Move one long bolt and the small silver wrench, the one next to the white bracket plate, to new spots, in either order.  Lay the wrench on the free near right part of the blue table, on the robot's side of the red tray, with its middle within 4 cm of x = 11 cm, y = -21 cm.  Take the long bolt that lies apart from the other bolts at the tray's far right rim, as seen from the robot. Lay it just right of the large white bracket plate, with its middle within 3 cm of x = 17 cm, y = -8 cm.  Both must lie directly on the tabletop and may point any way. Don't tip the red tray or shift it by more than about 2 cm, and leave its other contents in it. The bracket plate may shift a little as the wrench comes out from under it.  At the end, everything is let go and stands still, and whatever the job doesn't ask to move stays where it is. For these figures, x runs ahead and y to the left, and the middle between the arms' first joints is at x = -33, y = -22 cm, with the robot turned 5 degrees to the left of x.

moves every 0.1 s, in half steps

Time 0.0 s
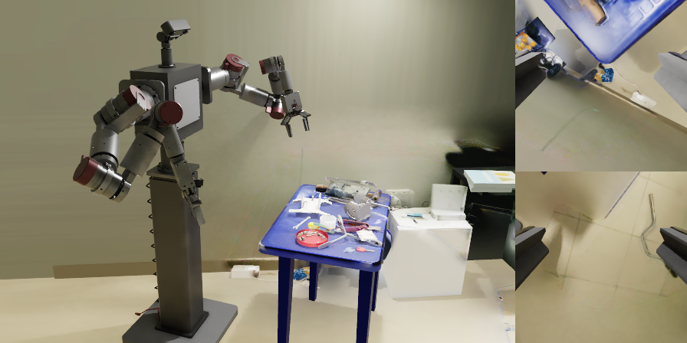C520 R455673580529595490531481407082e403631551 L550664795527596490415519451082e527627844

R509502511502498499500
R518508524
R541516552507492496500
R560520575509488492500e547512516
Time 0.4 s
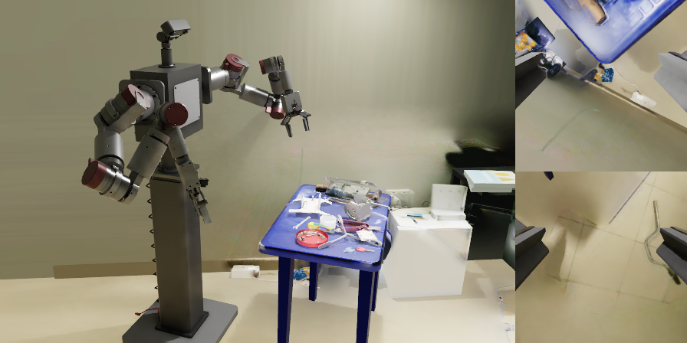C520 R461676587530595494534483408082e408633554 L550664795527596490415519451082e527627844

R571524592511486491494e556514521
R579522598511484491494
R582524604512484493493
R581526607512484493500
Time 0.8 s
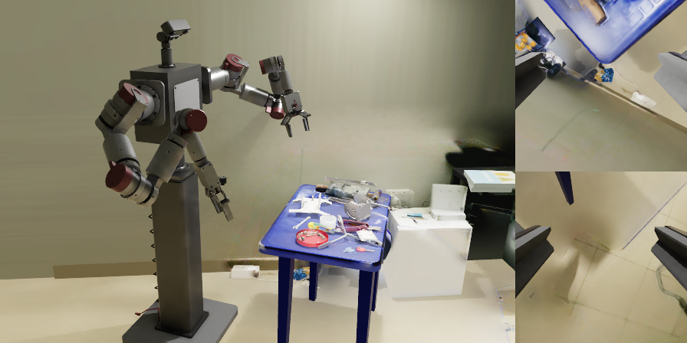C520 R477680606536593505543488411076e419638561 L550664795527596490415519451082e527627844

R581526607512484493494
R580526605512484493500
R579526606514484491494
R579526606514484491500
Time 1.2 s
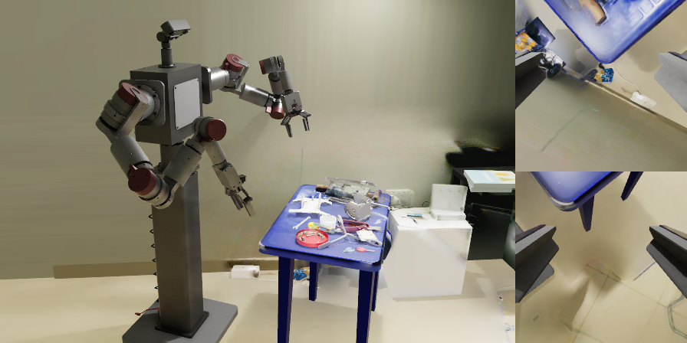C520 R491685624539591516552492415070e427643570 L550664795527596490415519451082e527627844

R577528605512484493494
R577528605512484493500
R576526606512486493494
R576526606512486493500
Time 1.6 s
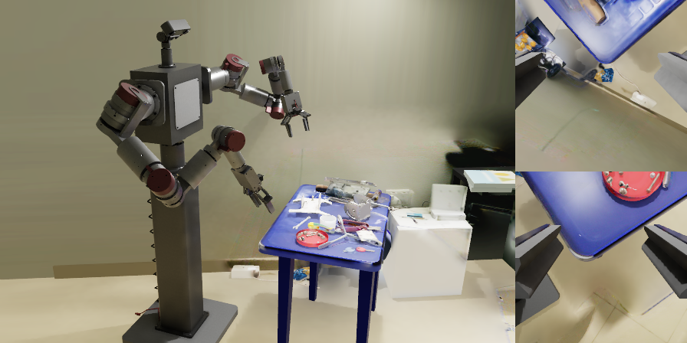C520 R510691647542586529562496422063e435648582 L550664795527596490415519451082e527627844

R577526608512484493495
R576528606512484493500
R574526607512486493494
R574526607512486493500e530506582
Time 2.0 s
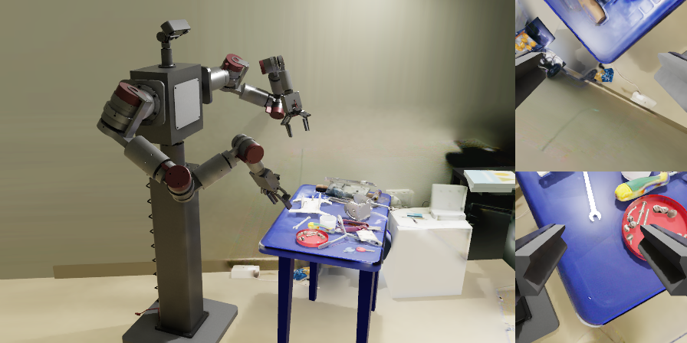C520 R527696667543580541570498429057e442648595 L550664795527596490415519451082e527627844

R576526609512484493494e530502589
R572526611513486494500
R562544596513488494495
R552562584510488494500
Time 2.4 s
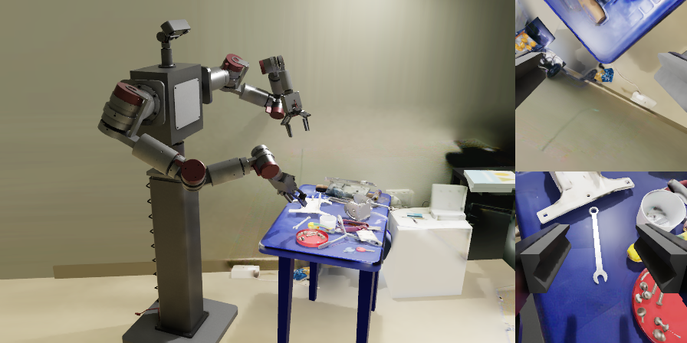C520 R542704686543574552578499437052e447647611 L550664795527596490415519451082e527627844

R528572552506494498500
R509568529
R499552511
R495536507
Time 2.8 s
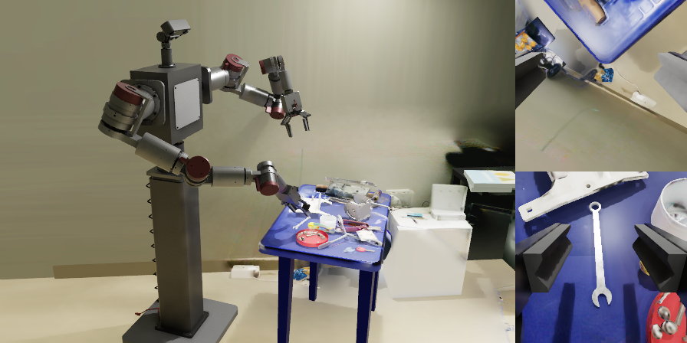C520 R545715690543573554578500438051e448647618 L550664795527596490415519451082e527627844

R497520505
R497510505e496502514
R495504504
R495504504
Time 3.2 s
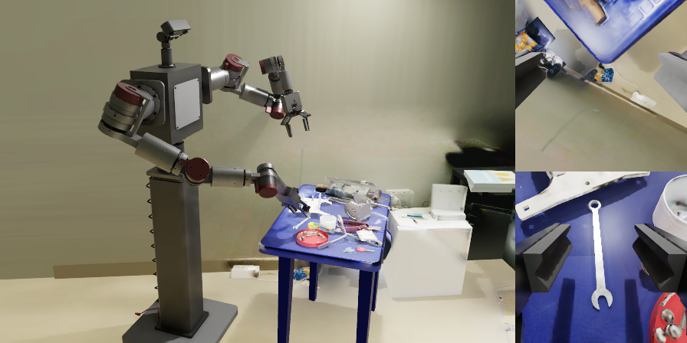C520 R546716691543572554578500438051e448647620 L550664795527596490415519451082e527627844

R495506504
R495504504
R497502503
hold
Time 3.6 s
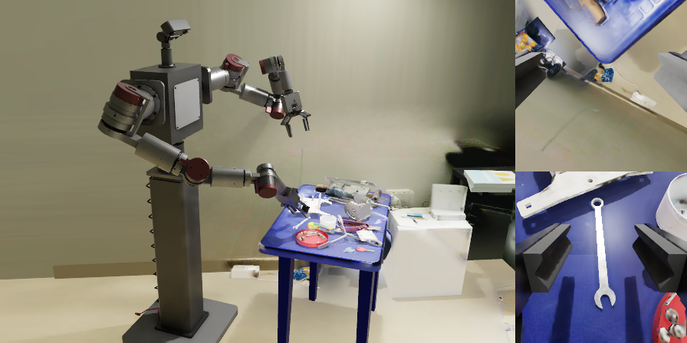C520 R545717691543573554579500438051e448647621 L550664795527596490415519451082e527627844

hold
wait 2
R503512503500500500487
R506520508500500500487
R506524510501500502484
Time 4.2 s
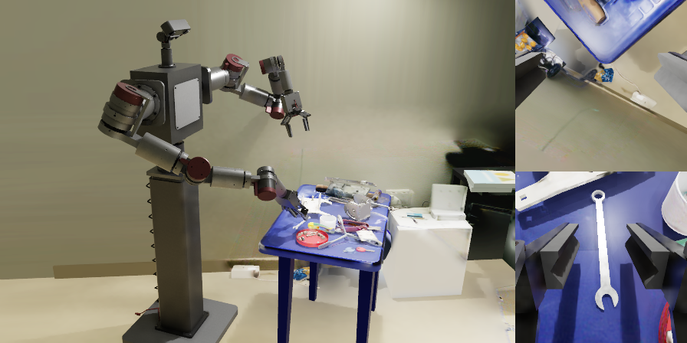C520 R545721692542573554579500438037e448647623 L550664795527596490415519451082e527627844

R505522512501500502491
R502520509500500500495
R501518504
R501510502
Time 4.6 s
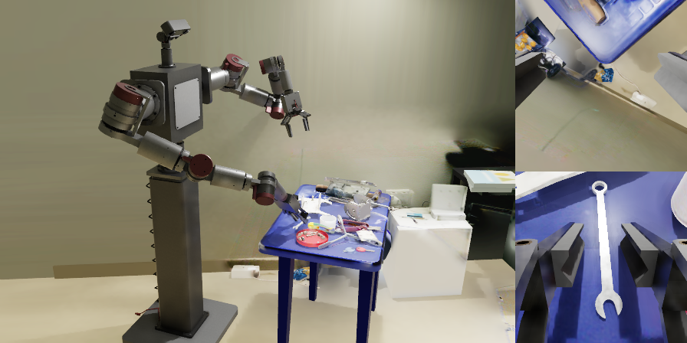C520 R546725693542573554579500439031e449645626 L550664795527596490415519451082e527627844

hold
hold
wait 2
R502502499
hold
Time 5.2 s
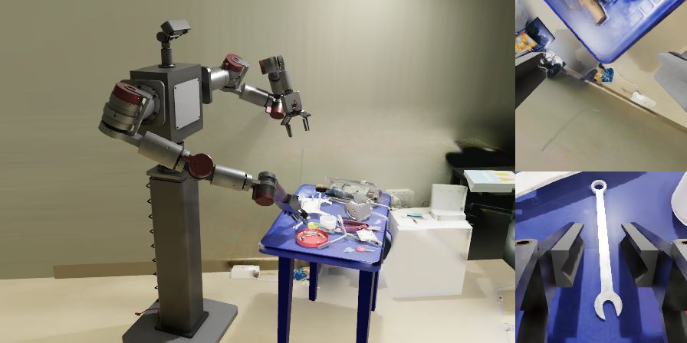C520 R546725693542573554579500439031e449645626 L550664795527596490415519451082e527627844

R500502500501500502469
R500500500500500500469
R502500499500500500482
R502502499500500500488
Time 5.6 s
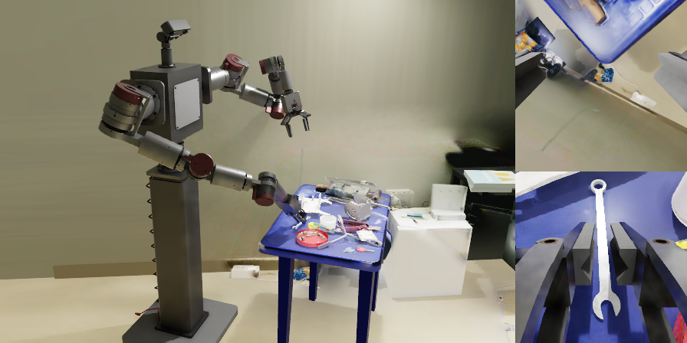C520 R546725693542573554579500439013e449645627 L550664795527596490415519451082e527627844

R500502500500502500488
R500500500500500500488
R496496493
R488494486
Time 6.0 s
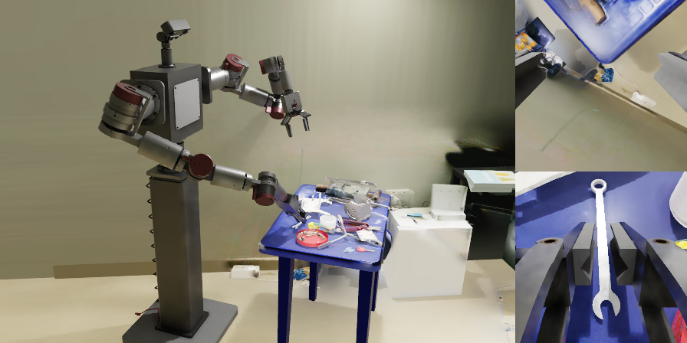C520 R546724693542573554579500438013e449645625 L550664795527596490415519451082e527627844

R485490479
R481492477
R479480475
R478468477
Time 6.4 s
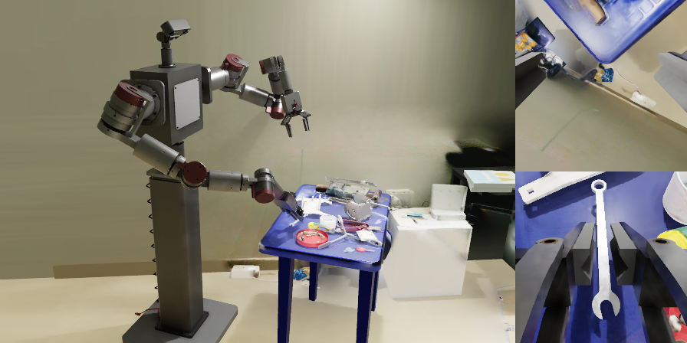C520 R542719689542573554579501438013e445650618 L550664795527596490415519451082e527627844

R482472479
R486480483
R494492490
R499500496
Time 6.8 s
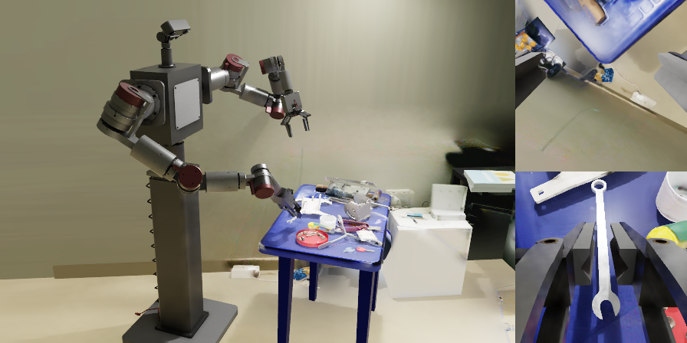C520 R540716687542573554579500438013e443652614 L550664795527596490415519451082e527627844

hold
hold
R488500489
R479500478
R458502457
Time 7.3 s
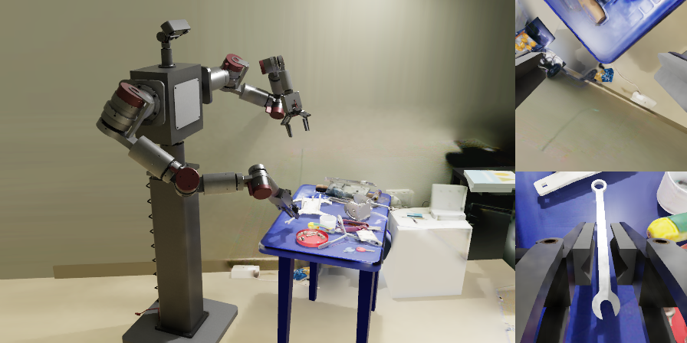C520 R536715684542573554579500439013e440654610 L550664795527596490415519451082e527627844

R441502439
R444522440
R456536451
R474538472
